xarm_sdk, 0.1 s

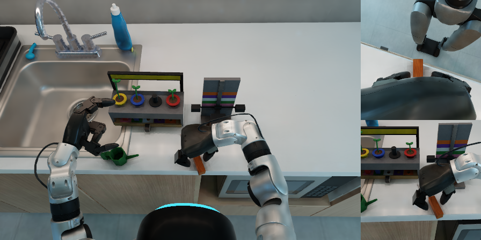R 279 -20 31, -30 -13 -94, -34 94 -2, 38, tips -43 61 122, -41 106 117, -61 44 48. L 319 193 171, 15 -97 17, 94 19 29, 98, tips 46 28 120, 50 140 115, 60 45 47. Camera 2 -2 722, 51 4 -86, 5 -100 -2
right.set_servo_cartesian([279.1, -19.9, 31.3, -178.7, -19.3, -160.3])
right.set_gripper_position(333)
right.move_thumb(-43.1, 61.1, 121.7)
right.move_index(-40.7, 106.4, 117.0)
right.move_middle(-60.7, 44.1, 48.4)
left.set_servo_cartesian([319.0, 192.9, 171.4, 59.7, 70.2, -20.3])
left.set_gripper_position(850)
left.move_thumb(45.5, 27.9, 120.2)
left.move_index(50.4, 139.7, 115.3)
left.move_middle(60.3, 44.6, 47.5)

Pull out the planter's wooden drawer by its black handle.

right.set_servo_cartesian([280.7, -18.8, 36.5, -179.7, -18.4, -159.0])
right.set_gripper_position(310)
right.move_thumb(-43.1, 61.0, 121.7)
left.set_servo_cartesian([319.0, 192.9, 171.6, 59.7, 70.2, -20.2])
